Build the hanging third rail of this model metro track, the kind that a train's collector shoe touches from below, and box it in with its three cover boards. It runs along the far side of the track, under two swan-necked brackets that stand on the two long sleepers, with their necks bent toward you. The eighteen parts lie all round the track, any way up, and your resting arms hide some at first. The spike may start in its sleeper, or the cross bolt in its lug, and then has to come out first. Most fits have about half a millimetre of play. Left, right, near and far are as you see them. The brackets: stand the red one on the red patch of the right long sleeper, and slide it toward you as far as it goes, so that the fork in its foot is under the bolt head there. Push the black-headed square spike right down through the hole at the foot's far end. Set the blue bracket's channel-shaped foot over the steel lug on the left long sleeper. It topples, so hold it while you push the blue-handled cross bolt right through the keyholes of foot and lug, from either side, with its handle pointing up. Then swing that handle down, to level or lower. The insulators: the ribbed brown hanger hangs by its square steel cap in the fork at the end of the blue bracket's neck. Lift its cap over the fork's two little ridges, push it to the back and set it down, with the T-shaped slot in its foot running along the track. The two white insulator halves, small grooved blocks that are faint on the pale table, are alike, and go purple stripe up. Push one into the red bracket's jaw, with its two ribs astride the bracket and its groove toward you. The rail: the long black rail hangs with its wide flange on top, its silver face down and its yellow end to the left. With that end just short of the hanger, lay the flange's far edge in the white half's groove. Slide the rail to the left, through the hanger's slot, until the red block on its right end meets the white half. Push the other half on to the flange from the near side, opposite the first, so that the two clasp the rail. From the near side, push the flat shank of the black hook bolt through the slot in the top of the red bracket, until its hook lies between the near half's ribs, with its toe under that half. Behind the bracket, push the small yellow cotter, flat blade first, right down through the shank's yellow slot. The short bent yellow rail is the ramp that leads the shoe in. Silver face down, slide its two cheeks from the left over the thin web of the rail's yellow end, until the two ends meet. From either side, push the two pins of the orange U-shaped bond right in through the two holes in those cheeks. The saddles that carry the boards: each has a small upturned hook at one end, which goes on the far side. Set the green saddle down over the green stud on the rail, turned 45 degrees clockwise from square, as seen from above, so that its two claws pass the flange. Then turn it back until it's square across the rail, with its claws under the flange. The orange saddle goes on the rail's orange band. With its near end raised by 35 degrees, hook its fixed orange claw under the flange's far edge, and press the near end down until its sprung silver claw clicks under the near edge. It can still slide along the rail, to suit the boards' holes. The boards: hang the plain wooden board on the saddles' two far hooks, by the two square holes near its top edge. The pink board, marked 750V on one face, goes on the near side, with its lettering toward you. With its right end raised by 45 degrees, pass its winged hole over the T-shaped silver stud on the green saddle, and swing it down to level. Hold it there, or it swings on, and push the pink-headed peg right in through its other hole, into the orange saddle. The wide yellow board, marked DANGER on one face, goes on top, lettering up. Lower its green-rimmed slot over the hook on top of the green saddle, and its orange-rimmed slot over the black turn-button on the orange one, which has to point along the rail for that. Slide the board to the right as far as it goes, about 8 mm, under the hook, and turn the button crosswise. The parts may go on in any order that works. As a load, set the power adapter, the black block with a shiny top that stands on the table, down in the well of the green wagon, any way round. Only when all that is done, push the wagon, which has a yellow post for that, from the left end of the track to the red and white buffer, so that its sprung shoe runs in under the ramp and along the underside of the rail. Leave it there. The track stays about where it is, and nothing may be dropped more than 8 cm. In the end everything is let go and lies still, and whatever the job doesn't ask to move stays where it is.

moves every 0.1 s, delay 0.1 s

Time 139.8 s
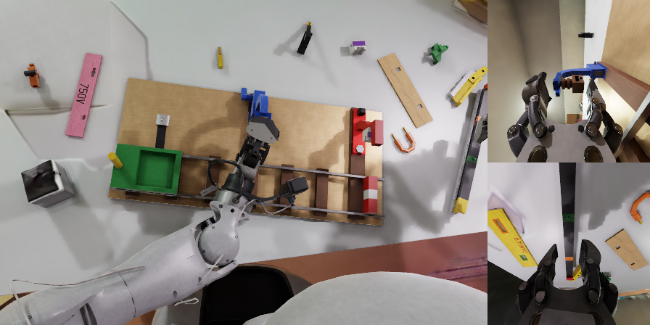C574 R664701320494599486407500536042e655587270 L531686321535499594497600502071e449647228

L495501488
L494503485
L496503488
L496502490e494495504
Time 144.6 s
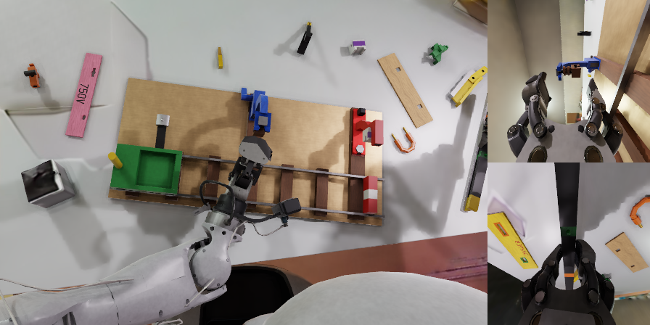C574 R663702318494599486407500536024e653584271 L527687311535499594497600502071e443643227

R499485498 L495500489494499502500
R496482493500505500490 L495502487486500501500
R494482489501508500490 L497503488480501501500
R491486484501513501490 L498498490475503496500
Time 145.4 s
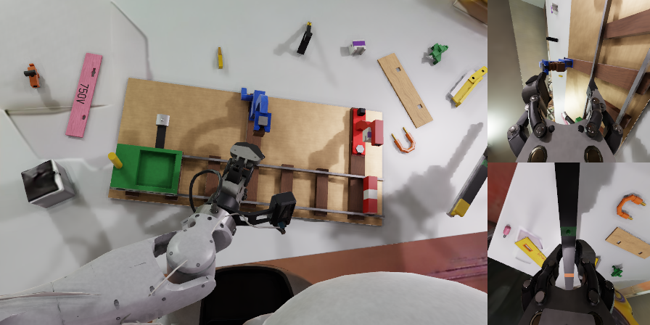C574 R658693306490599489428501569024e663574257 L524689303549547573508582443071e428628227

R483496477502530502490 L491493509482507476500
R479498478502530502490e518502467 L488495511487506477500
R475499480502530503490e514503471 L488495511491505478500
R476498482501528501490 L488497510494503485500
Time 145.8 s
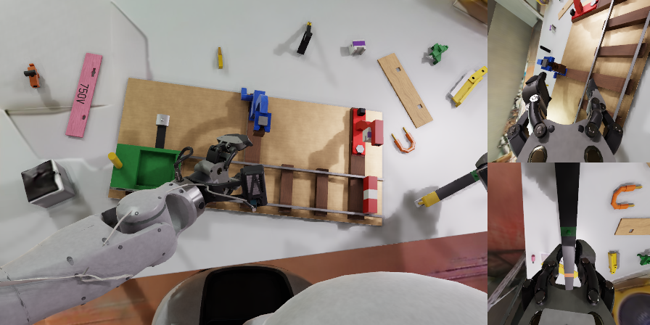C574 R650692298486599497466498594024e671576244 L521686305573540556526560424071e423621227

R473498484501527502490 L488497511497501490500
R470499488501523503490e502497492 L492496509498501494500
R470499492501519502490e497490504 L492498508
R476499493499512499490 L496497505
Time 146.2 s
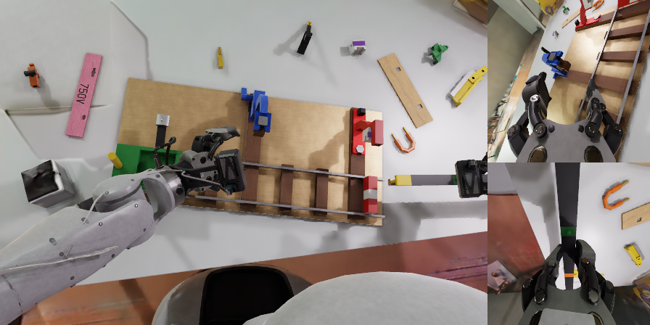C574 R639692294484599504502496600024e673577238 L518685309577535554530554421071e422620227

R473499495499507500490 L498499502
R467499497
R462500498
R452501499
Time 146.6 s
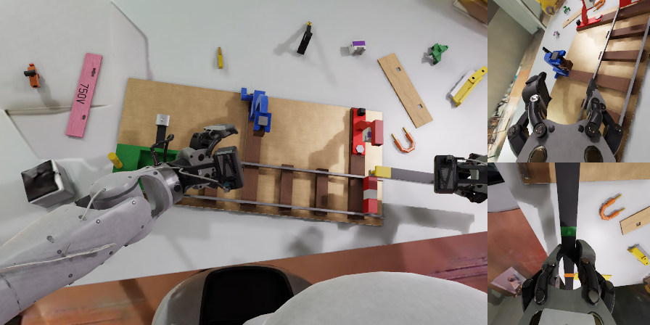C574 R628692293484599505510497599024e671575243 L517685309577535554530554422071e422620227

R445502499
R439503499
R438505499499497499490
R438506501500497499490
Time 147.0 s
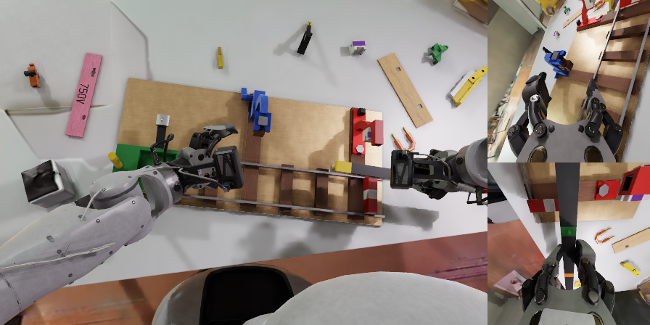C574 R606692295484599505511496599024e661574259 L517685309577535554530554422071e422620228

R439507501499497499490
R448507505
R455507509
R467507515
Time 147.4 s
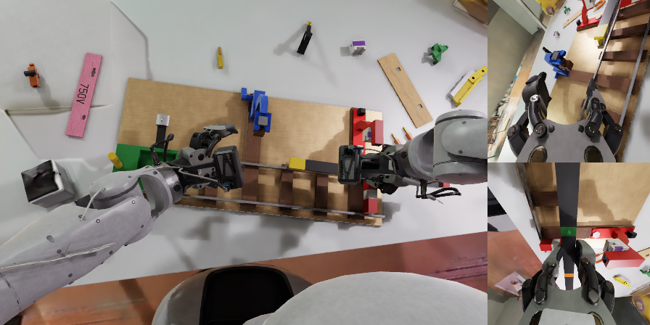C574 R584695297485599504509497600024e647576275 L517685309577535554530554422071e422620228

R474506519
R485504523
R490502523
R495501520
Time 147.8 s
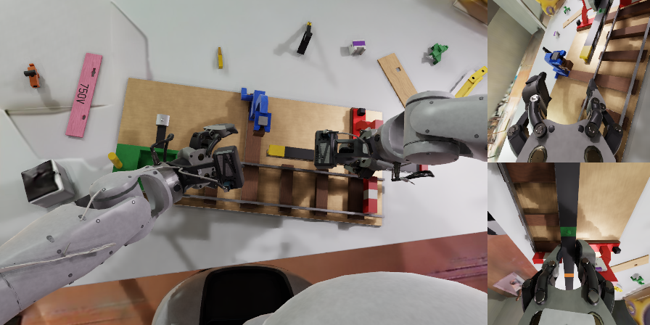C574 R576697306485599504508497600024e638579281 L517685309577535554530554422071e422620228

R496500516
R498500511
R498500509
R497500504e493496502
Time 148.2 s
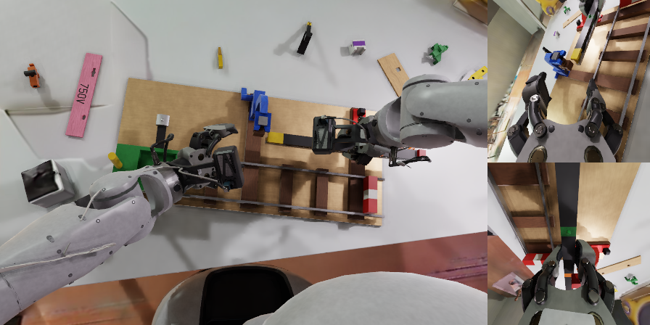C574 R576697312485599504508497600024e635579282 L517685309577535554530554422071e422620228

R497500501e494495502
hold
hold
hold
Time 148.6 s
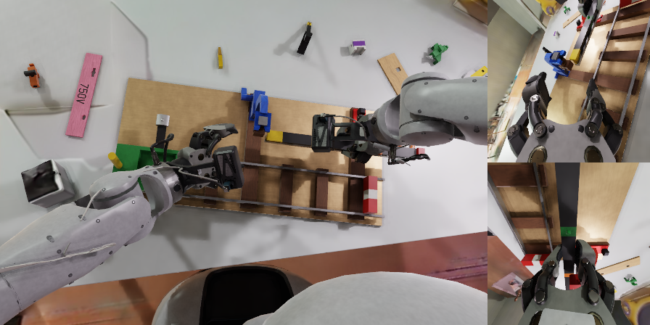C574 R575697312485599504508497600024e634578283 L517685309577535554530554422071e422620228

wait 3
R499499503
R499499505
R499499503
hold
hold
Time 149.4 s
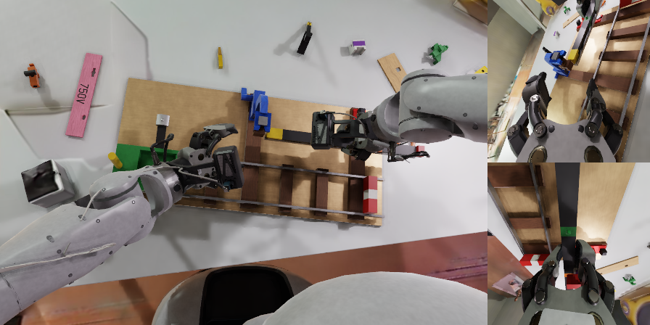C574 R575697314485599504508497600024e633578283 L517685309577535554530554422071e422620228

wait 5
R499500501
R499500504
R500500505
R501500503
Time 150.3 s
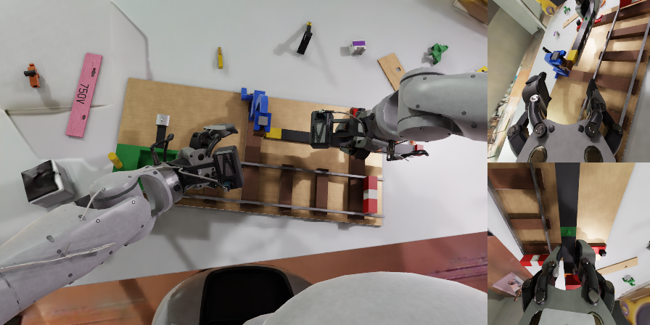C574 R575697314485599504508497600024e633579283 L517685309577535554530554422071e422620228

hold
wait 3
R500500502499500500490
R500500504498500500490
R500500504
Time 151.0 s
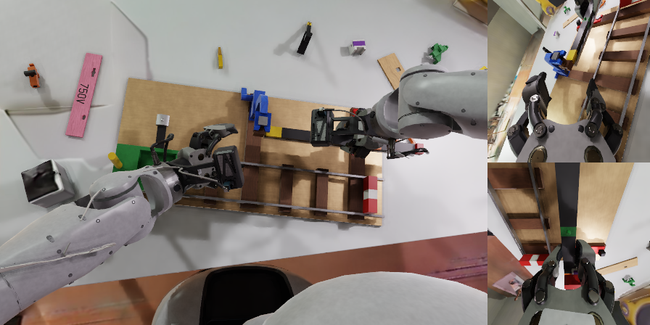C574 R575697315485599503508499600024e633579283 L517685309577535554530554422071e422620228

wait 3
R499499500
hold
R497499500
R496499500
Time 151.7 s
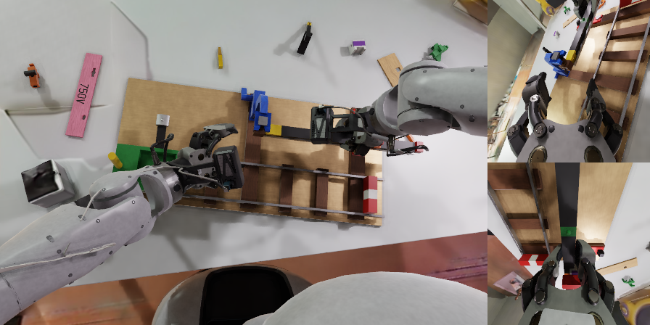C574 R574697315485599502508499600024e632579284 L517685309577535554530554422071e422620228

R496500501
R496500501
R496500501e491494502
R496500501e490493502
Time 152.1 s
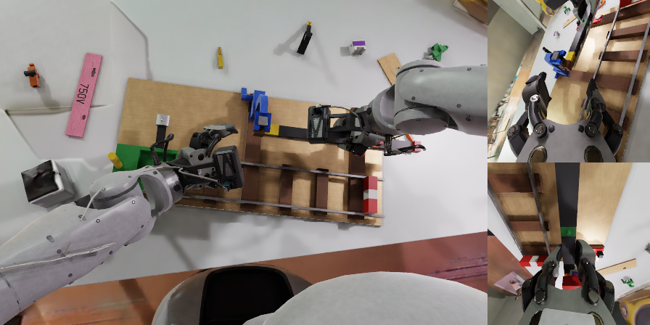C574 R573697315485599502508499600024e631579284 L517685309577535554530554422071e422620228

hold
hold
hold
hold
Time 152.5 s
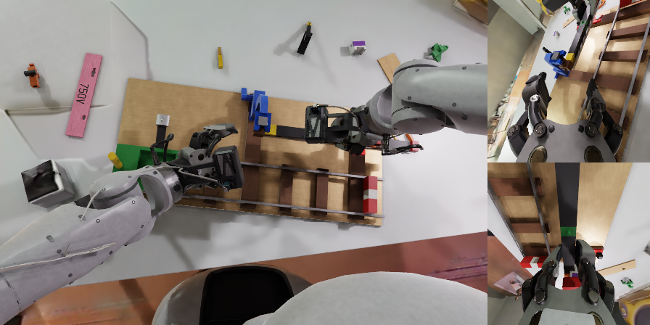C574 R572696316485599502508499600024e629578285 L517685309577535554530554422071e422620228

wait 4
R499500500500500500508
R497501500
R493501501
R490500500
R489500500
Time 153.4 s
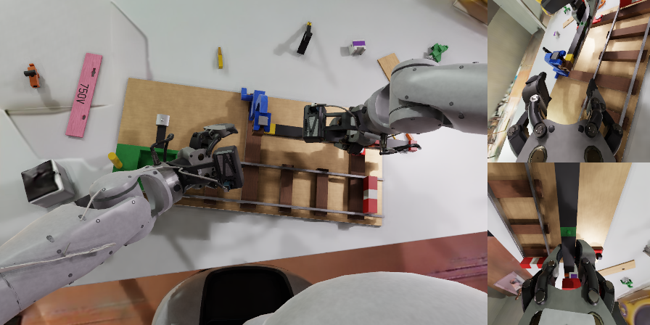C574 R571697316485599502508499600024e628578285 L517685309577535554530554422071e422620228

R491500500
R492500500e490497502
R492500500e489496502
R493500500
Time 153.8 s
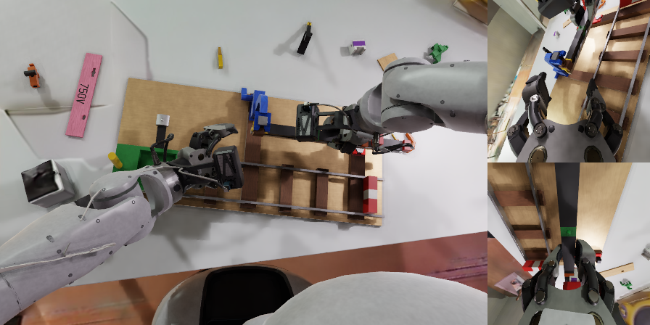C574 R567697316485599502508499600024e625578286 L517685309577535554530554422071e422620228

R493500500
R496500500
R497500500
hold
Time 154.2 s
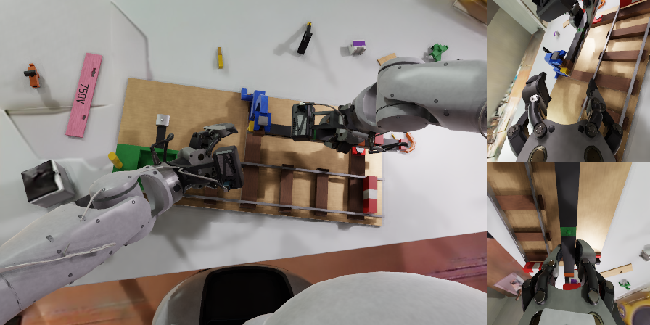C574 R566697317485599502508499600024e622577287 L517685309577535554530554422071e422620228

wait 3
R494500500
R488500500
R485500500
R486500500
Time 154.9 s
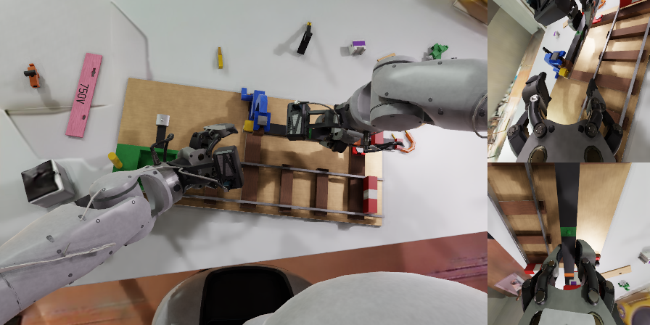C574 R563697317485599502508499600024e621578287 L517685309577535554530554422071e422620228

R492500500
R493500500
R492501500e488496501
R491500499e486495501
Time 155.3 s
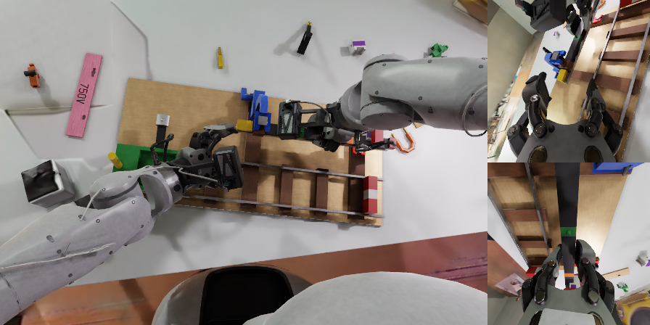C574 R559697317485599502508499600024e618578288 L517685309577535554530554422071e422620228

R496500500
R497501501
R495501501
R494501500
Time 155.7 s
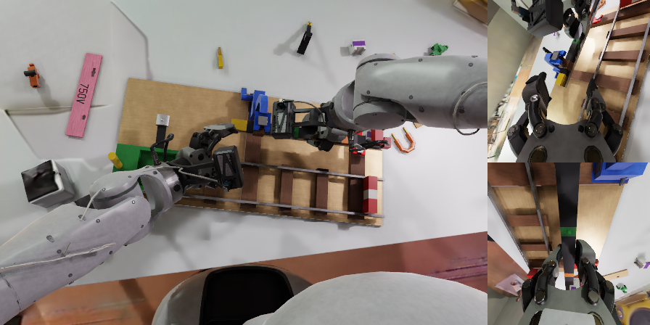C574 R556697317485599502508499600024e614577288 L517685309577535554530554422071e422620228

R493501501
R496501500e493497500
Re495497500
hold
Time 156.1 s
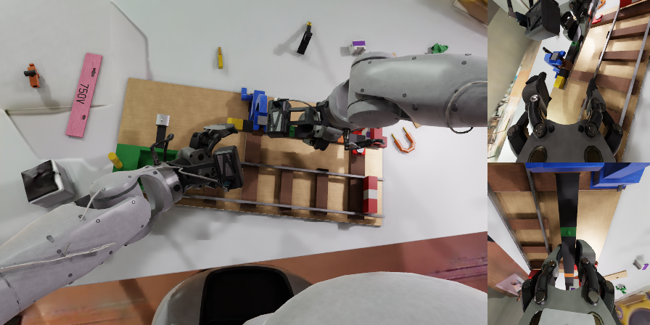C574 R554697318485599502508499600024e612577288 L517685309577535554530554422071e422620228

hold
hold
R500501500500499501514
R500501500500499501514
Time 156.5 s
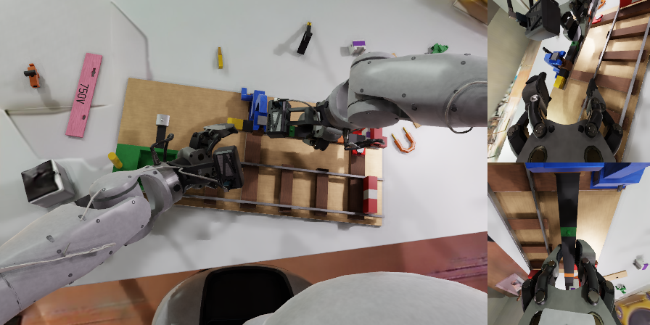C574 R554697318485599502508499600026e612577288 L517685309577535554530554422071e422620228

R502501499499500500509
R502501499
hold
hold
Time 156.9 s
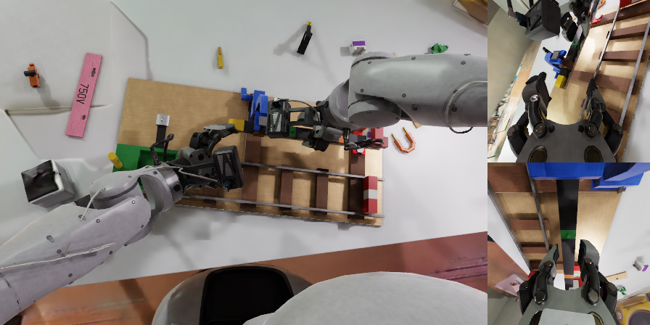C574 R554697318484599502507499600037e612577288 L517685309577535554530554422071e422620228

hold
R501497500
R501494500
R501488500
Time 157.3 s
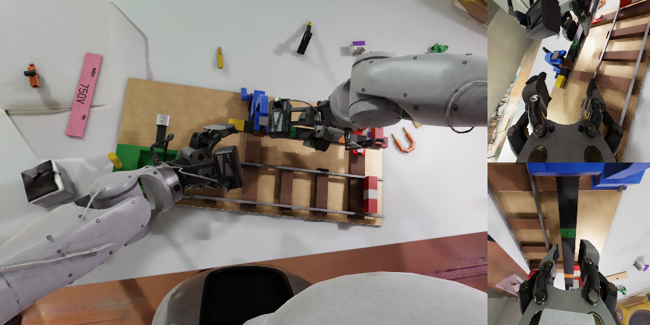C574 R555696318484599501507500600037e612577288 L517685309577535554530554422071e422620228

R501484500
R501477501
R502473500
R500482501
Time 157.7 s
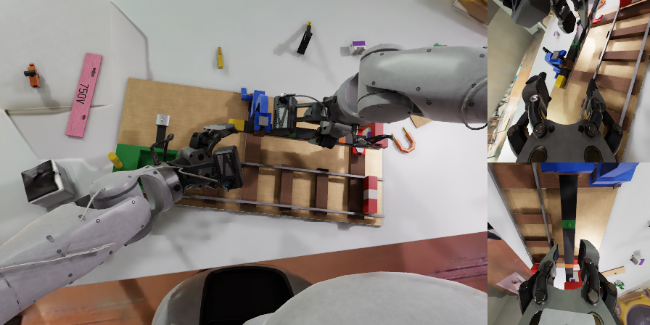C574 R556688317485599501508500600037e614572287 L517685309577535554530554422071e422620228

R499493501
R499498499
R499499499
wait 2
R502497503501500500500e502498499
R512493511502502499500e508495497
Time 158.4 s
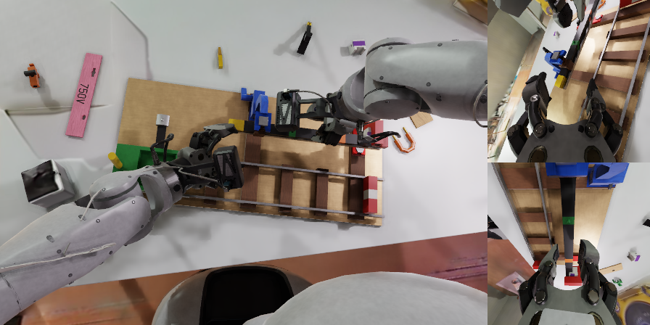C574 R556687318484599502507500600037e616570286 L517685309577535554530554422071e422620228

R526486522504504499500e517491494
R541479532507506499500e526486490
R554472539508508499500e535483485
R564466541509510499500e541482480
